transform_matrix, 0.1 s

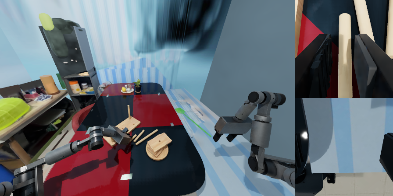R 460 -440 160, 9 2 -100, 2 -100 -2, 72. L 560 128 48, 49 -41 -77, -64 -77 0, 19. Base. Camera 79 -1 652, 87 0 -50, 0 -100 1
right matrix: 0.996 0.015 0.092 0.460 0.014 -1.000 0.018 -0.440 0.093 -0.016 -0.996 0.160; gripper: 0.072
left matrix: 0.588 -0.643 0.491 0.560 -0.493 -0.766 -0.412 0.128 0.641 0.000 -0.767 0.048; gripper: 0.019
base: 0.000 0.000 0.000

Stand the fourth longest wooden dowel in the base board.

right matrix: 0.996 0.016 0.092 0.460 0.015 -1.000 0.017 -0.440 0.093 -0.016 -0.996 0.160
left matrix: 0.589 -0.646 0.485 0.558 -0.496 -0.763 -0.415 0.126 0.638 0.004 -0.770 0.047; gripper: 0.020
base: 0.000 0.000 0.001
